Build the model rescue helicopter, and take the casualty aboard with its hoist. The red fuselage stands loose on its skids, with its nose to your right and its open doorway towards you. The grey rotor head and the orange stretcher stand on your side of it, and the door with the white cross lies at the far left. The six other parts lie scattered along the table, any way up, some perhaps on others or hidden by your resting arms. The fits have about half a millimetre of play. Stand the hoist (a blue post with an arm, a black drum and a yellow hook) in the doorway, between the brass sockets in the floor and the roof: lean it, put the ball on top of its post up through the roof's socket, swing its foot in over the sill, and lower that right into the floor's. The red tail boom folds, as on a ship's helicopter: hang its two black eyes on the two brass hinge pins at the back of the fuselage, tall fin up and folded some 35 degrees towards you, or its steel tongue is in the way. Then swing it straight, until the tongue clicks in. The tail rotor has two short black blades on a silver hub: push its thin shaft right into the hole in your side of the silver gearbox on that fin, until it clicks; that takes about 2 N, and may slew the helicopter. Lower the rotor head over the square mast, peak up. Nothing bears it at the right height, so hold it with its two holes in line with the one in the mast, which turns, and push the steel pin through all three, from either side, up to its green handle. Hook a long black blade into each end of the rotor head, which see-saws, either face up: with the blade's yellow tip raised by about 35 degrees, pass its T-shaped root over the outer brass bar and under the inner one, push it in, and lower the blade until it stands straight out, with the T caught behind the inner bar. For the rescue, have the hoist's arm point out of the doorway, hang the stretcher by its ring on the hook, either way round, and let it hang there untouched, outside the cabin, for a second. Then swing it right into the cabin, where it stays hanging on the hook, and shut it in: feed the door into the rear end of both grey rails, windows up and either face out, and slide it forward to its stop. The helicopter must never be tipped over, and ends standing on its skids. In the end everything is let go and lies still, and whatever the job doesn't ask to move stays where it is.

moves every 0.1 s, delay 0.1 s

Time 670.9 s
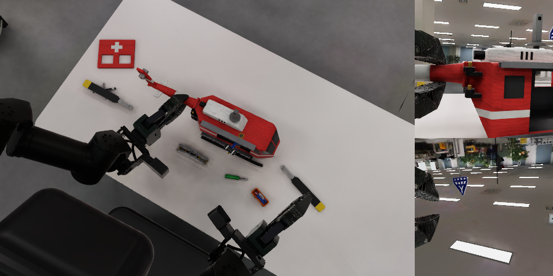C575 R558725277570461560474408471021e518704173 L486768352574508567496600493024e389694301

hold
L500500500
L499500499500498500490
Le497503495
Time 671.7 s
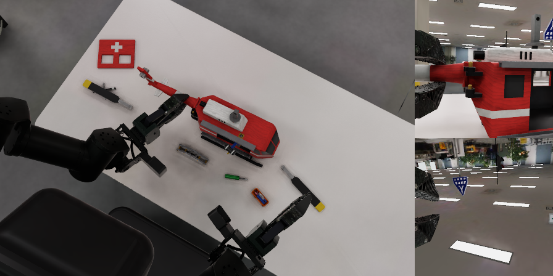C575 R558725277570461560474408471021e518704173 L486768353574507566496600493024e388694301

L500500500499500500516
L501499500500500500515
L501499500500500500507
hold
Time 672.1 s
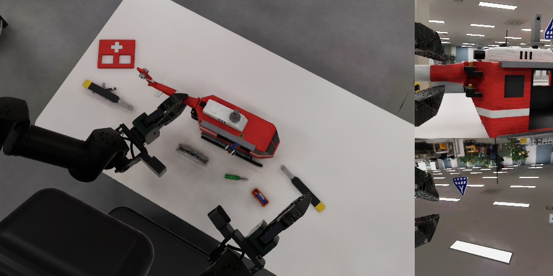C575 R558725277570461560474408471021e518704173 L486768352574508566496600493039e388694301

hold
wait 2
L498500499
L497500498
L492499493
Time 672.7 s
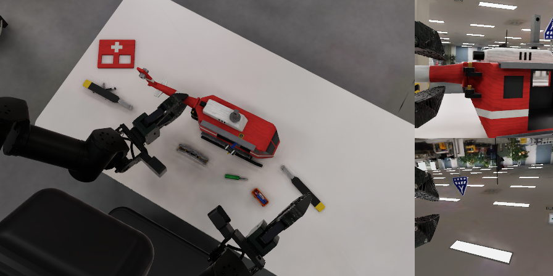C575 R558725277570461560474408471021e518704173 L486768352574508566496600492039e387694301

L488499489
L486500487
L488501488
L490501490
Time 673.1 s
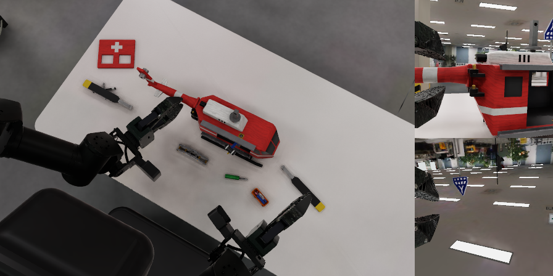C575 R558725277570461560474408471021e518704173 L481767349574508567496600493039e383693301

L492501491
L493501492
L496501494
L496501495
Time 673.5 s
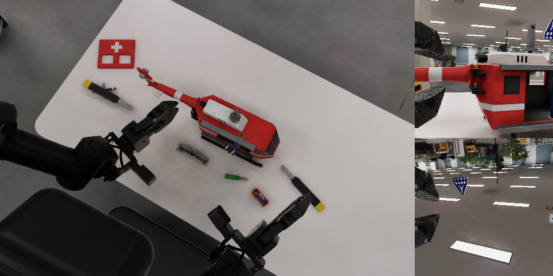C575 R558725277570461560474408471021e518704173 L479767346574508567496600493039e381693300

L495500495
L493501494
L495501495
L498501496
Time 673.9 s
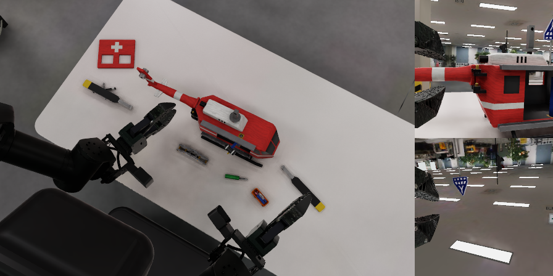C575 R558725277570461560474408471021e518704173 L477767345574508567496600493039e380693300

L499500498
hold
hold
L500501498
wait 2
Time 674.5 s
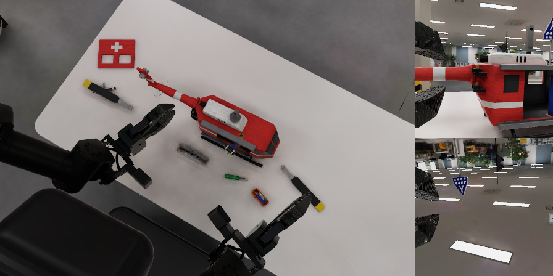C575 R558725277570461560474408471021e518704173 L477767344574508566496600493039e379692300

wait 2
L500501499498501500500
L500503498495501501500
L499504496490502503500
L500505493486502503500
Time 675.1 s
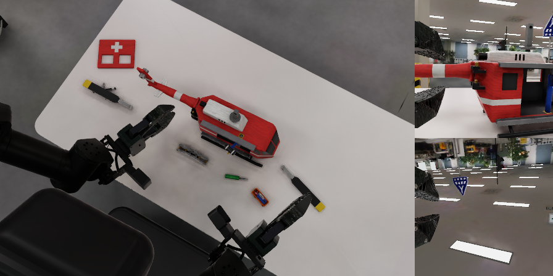C575 R558725277570461560474408471021e518704173 L477768343575515564494599485039e377690301

L499504493484502503500
L500504492483503504500
L500503494483503504500
L500503494483503503500
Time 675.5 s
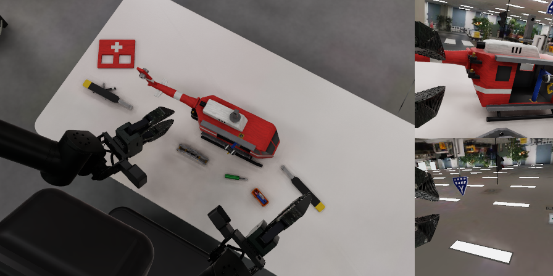C575 R558725277570461560474408471021e518704173 L476772339576535556486591462039e372684305

L500503493483503503500
L499503494484503504500
L501502494484503504500
L501502495484502503500
